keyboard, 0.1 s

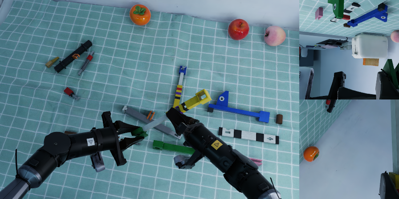R 61 762 305, -65 20 74, -47 -86 -18, 18. L -34 813 269, 83 47 30, -33 0 94, 23. Camera 1022, 0 91 42, 100 0 0

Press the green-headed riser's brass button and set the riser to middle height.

R> x18 L> x23
